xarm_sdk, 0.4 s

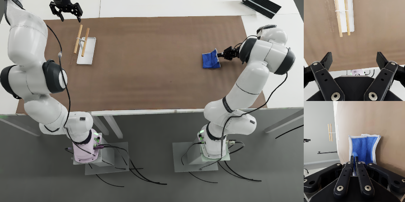R 503 -492 67, 9 94 -32, -3 -32 -95, 6. L 521 395 377, -5 -1 -100, -11 -99 2, 89. Camera -309 -11 1167, 40 -1 -91, -3 -100 0
right.set_servo_cartesian([502.7, -492.4, 66.9, -108.7, -0.2, -5.2])
right.set_gripper_position(62)
left.set_servo_cartesian([521.1, 394.5, 377.1, 179.1, 2.8, -6.5])
left.set_gripper_position(850)

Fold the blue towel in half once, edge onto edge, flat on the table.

right.set_servo_cartesian([501.9, -495.2, 61.2, -106.8, -0.1, -5.2])
right.set_gripper_position(4)
